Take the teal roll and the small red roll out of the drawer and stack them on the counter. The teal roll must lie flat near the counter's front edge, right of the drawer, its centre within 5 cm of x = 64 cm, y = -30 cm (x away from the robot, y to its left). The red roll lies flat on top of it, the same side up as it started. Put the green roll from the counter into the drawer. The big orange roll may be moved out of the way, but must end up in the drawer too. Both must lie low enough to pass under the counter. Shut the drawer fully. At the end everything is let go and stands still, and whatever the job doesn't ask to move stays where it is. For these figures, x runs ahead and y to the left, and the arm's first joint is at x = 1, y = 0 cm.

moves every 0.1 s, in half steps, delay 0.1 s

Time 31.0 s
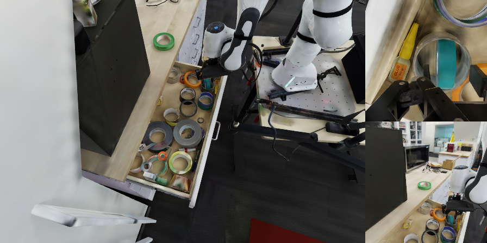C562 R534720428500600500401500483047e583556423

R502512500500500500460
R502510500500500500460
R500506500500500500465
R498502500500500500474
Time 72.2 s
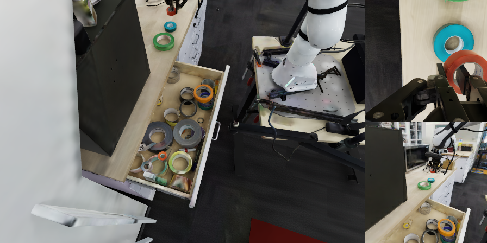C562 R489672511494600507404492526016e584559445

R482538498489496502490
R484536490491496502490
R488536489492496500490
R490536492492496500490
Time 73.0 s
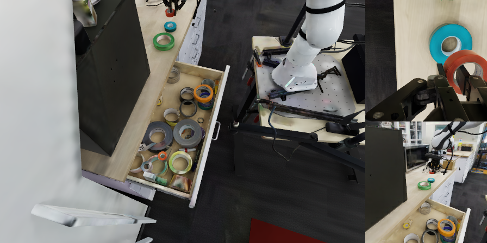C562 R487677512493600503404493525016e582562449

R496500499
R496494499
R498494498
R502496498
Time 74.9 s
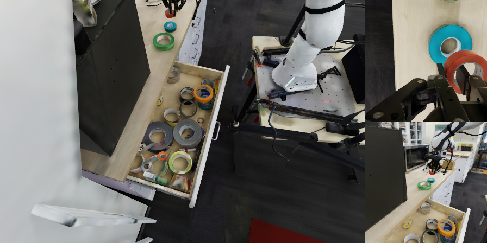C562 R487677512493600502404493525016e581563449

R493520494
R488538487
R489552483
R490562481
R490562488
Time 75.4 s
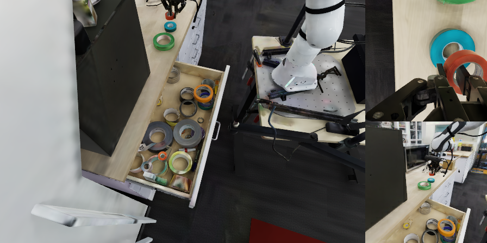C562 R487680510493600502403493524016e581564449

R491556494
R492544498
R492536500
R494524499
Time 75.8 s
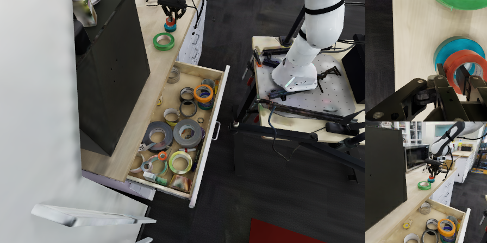C562 R487687509493600502403493524016e579565449

R497518497
R494514499
R494512499
R492510498
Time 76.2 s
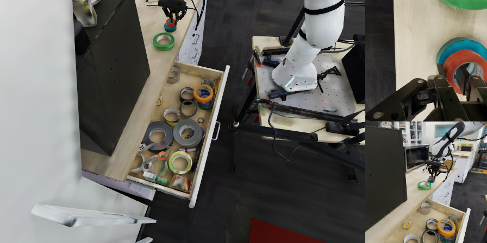C562 R488689509493600503403493524016e579566449

R492508500
R492508500498502502514
R492508500498502502511
R492508500498500500511
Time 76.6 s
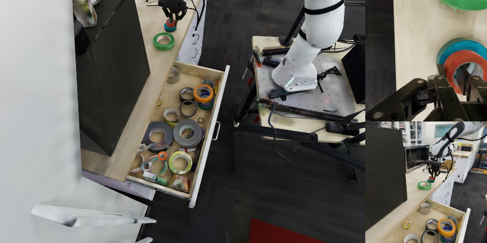C562 R487689508493600502403493525019e578566449

R493508503
R493508503
R495506505
R495502505
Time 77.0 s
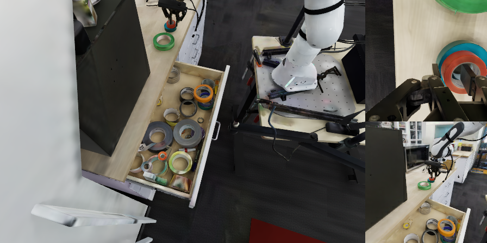C562 R487690508493600502403493525027e578566449

R495500505
R497498503
hold
hold
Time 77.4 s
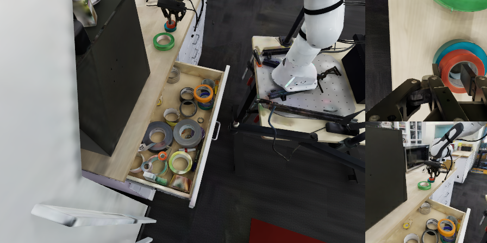C562 R486690509493600502403492525027e578567450

R509486496
R514474491
R516452491
R517434489
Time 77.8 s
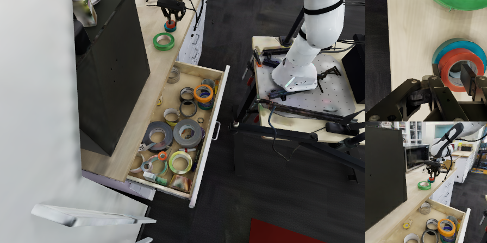C562 R486689509493600502403492525027e578567450

R505418477
R493410464499500496500
R470436449499500494513
R452464439502500492513
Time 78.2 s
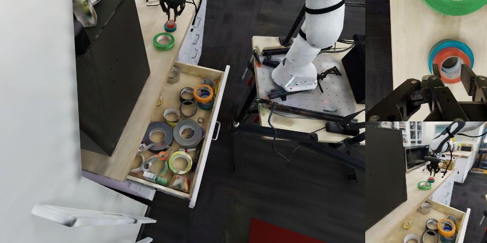C562 R484680507492600500403492525028e580564448

R438492436504500491510
R449506452504500491500
R448518454504500491509
R448522456504500491510
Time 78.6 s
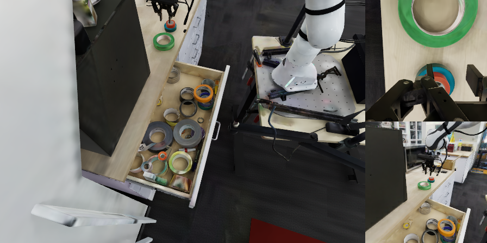C562 R476676496494600498403495525040e578565445

R446522454506502491510
R457516462506502493500
R464518468506500493509
R475520474506500493509
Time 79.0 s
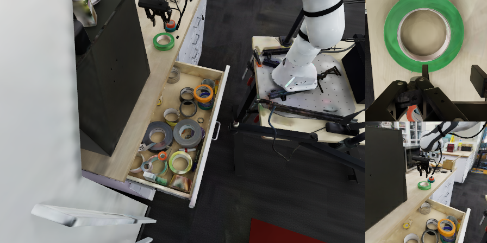C562 R468679488496600497403497525051e573570444

R480522479506500493507
R483520482508500493500
R487518485508500493500
R488514487508500493500
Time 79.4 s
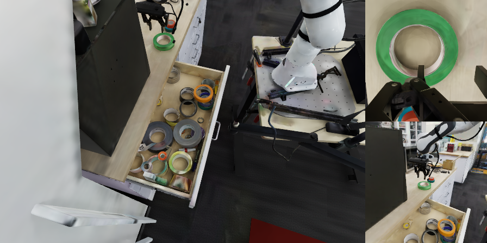C562 R465683484497600497403498525059e570573443

R492510490505500495500
R492508490505500495500
R494508491505500495500
R494508491507500495500
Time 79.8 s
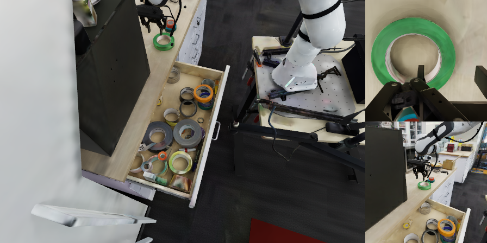C562 R463684482498600497403499525059e568575443

R495506493507500495500
R499504496507500495500
R502502500507500495500
R503500503507500495500
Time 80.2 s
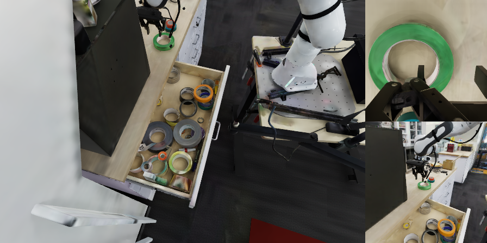C562 R462686481498600497403499525059e567576442

R505498503507500495500
R505498503507500495500
R504498501505500497500
hold
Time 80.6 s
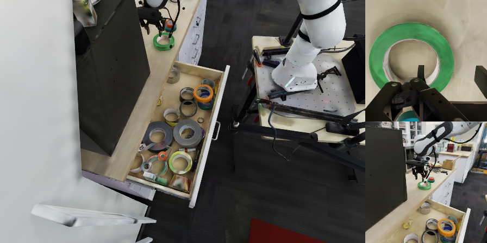C562 R462686481499600498403500525059e567577442

hold
R502500502
hold
hold
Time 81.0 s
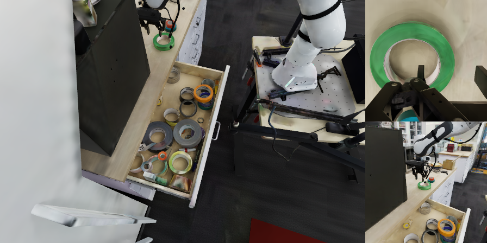C562 R462685481500600500403500525059e567577442

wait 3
R493520503
R489540506
R489552506
R491556506
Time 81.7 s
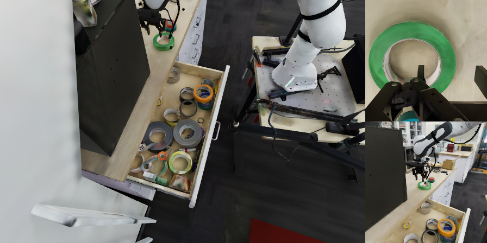C562 R462688481501600500403501525059e566578442

R491546506
R491534504
R493518503
R496506501
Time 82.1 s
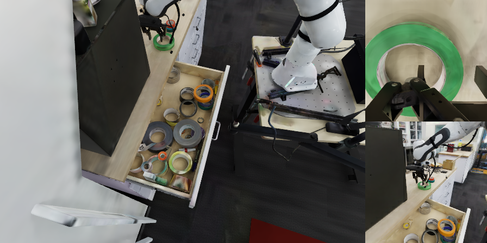C562 R463695481503600500403503525059e564581442

R496500501
hold
hold
hold
R500502500499500504460
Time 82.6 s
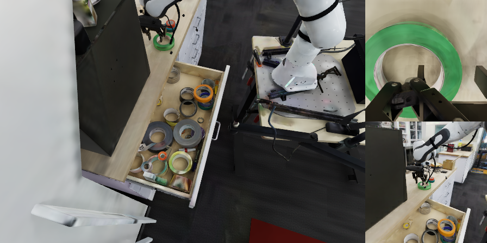C562 R462695482502600500403502525059e564582442

R502502498500500502460
R505500497498500502460
R505496497498500502460
R503494497498500502462
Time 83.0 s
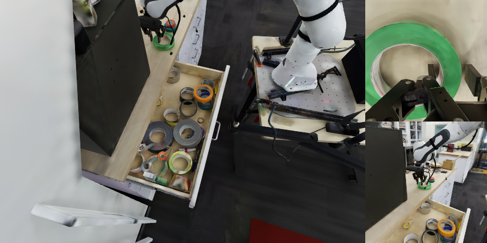C562 R462696482501600501403500525032e564582442

R503494497498500502472
R503494497498500500474
R501494496498500500474
R501494496498498500474
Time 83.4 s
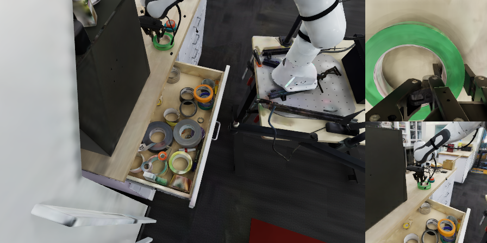C562 R462696482500600500403500526026e564581442

R501496496
hold
hold
hold
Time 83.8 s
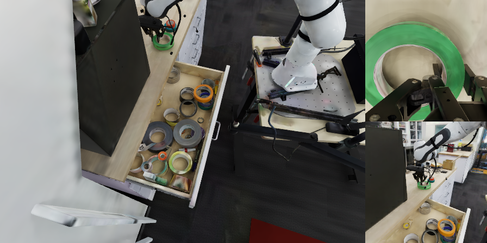C562 R462695481500600500403500525026e565581442

R507486497
R513470497
R519444488
R526424483500496498490
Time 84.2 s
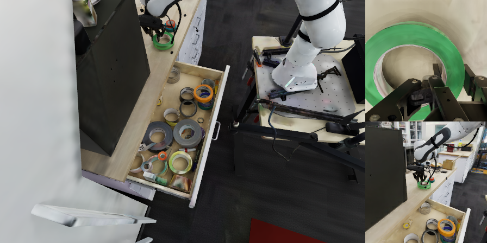C562 R462694481500600500403500525026e566579442

R538436457500482498490
R549456435500468498490
R546480436503470497490
R553496434505468497490
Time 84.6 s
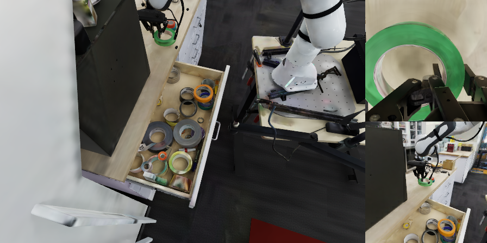C562 R466685475500600497401500516026e570572440

R553504436508466500490
R554506440508464502490
R559504437508462502490
R560500437507462504490
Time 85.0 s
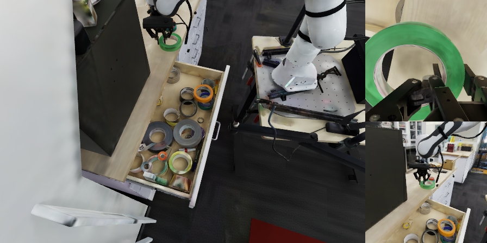C562 R473685464501600496400501499026e575565437

R558496439507464504490
R559494437507462504490
R559494435507462504490
R556494438507464504490
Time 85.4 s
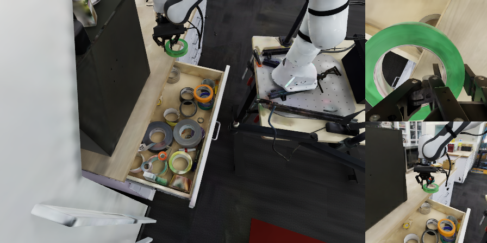C562 R482686452502600496402501481026e581559434

R556496438507462504490
R554496438507462504490
R550496439507464506490
R546506438507458506490
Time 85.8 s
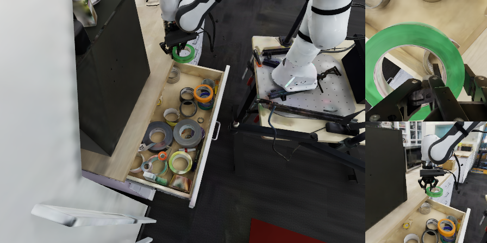C562 R491687441502600497407501463026e586554430

R540516437507454506490
R525514458507464506490
R512538474505478505490
R499558487505488505490
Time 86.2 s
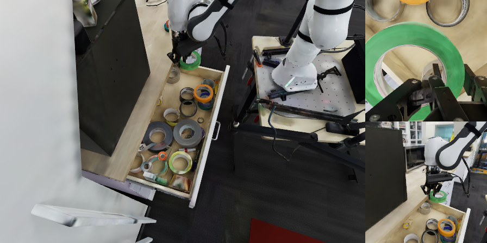C562 R499689430503600497416501445026e590551428

R493570492505494505490
R484588497505496505490
R478600499505498505490
R474602505505498503490
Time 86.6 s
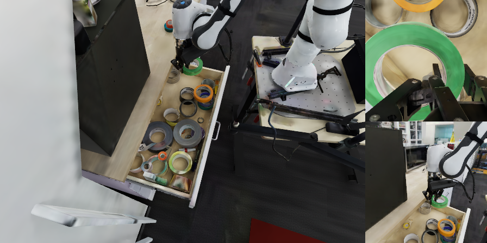C562 R502698428502600498418500442026e587553428

R472586506505500503490
R471574512505502503490
R466562513505502503490
R464552515507502506490
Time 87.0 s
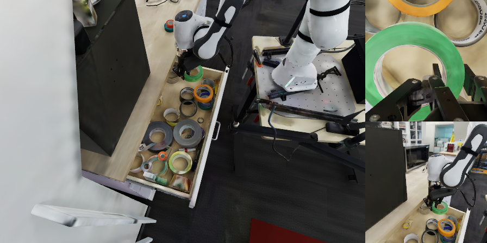C562 R504710427502600497419500442026e580558429

R464546515507502506490
R470538516507502504490
R474534515505502503490
R476530517505502503490
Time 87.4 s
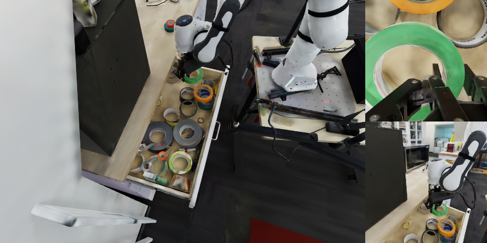C562 R504715428502600497419500442026e577561429

R478528518505502505490
R480528518505500505490
R482528519505500503490
R482524517505500503490
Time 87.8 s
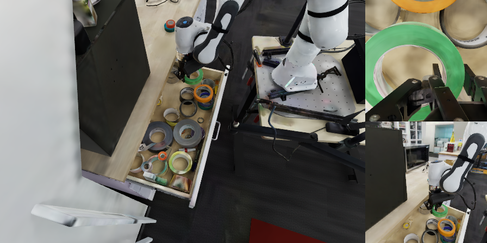C562 R504717429502600497419500442026e576562429

R480520516505500503490
R478516516505500505490
R477514513505500505490
R477512513505500505490
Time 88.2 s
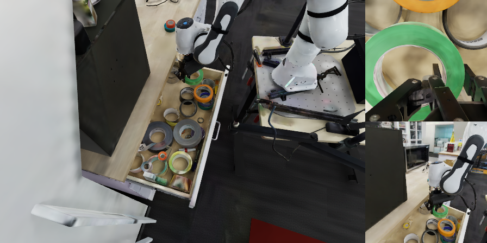C562 R505718429502600497418500442026e575563430

R479512514505500503490
R481512510
R482510506
R486508499
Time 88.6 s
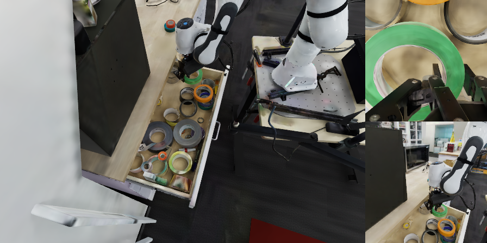C562 R503719431501600499419500442026e575564430

R490504498
R495500497
hold
R502496500
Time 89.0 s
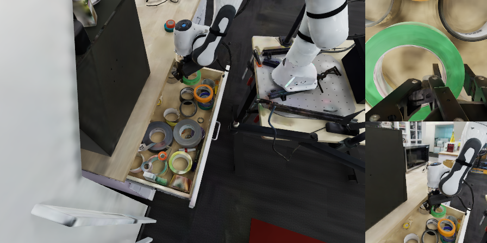C562 R501720431500600500419500442026e573565429

R503498503
R506498501
R504498501
R504498499
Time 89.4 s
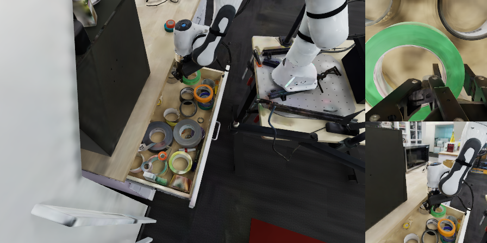C562 R501720431500600500418500442026e573565429

R504498499
R504498499
R504498499
R504498499
R504498499
R504498499
R504498499
R504498499
R504496499
R502496500
R502496500
R502496500
R498504502
R492512500
R491520502
R491528502
R491540502
R489552502
R485558503
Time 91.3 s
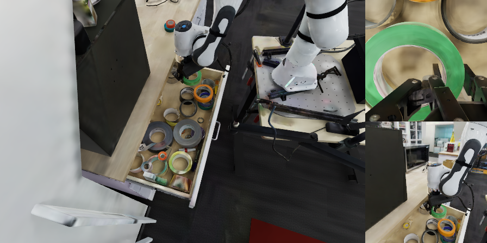C562 R503721431502600500418501442026e573566429

R479564504
R476564505
R479566504
R481568504
